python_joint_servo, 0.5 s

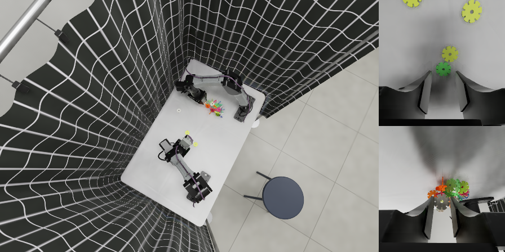R joints 21 119 90 -78 -2 27, 265 -185 59, -27 -8 -96, -9 -99 10, 30. L joints -19 88 49 -46 29 78, 222 176 33, -9 -48 -87, -99 16 1, 44. Camera 118 252 1385, 10 -18 -98, -85 -52 1
right.servo_j([0.371, 2.073, 1.576, -1.361, -0.030, 0.464])
right.gripper.move(0.030)
left.servo_j([-0.340, 1.536, 0.855, -0.796, 0.502, 1.364])
left.gripper.move(0.044)

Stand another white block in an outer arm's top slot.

right.servo_j([0.369, 2.087, 1.571, -1.356, -0.024, 0.465])
right.gripper.move(0.000)
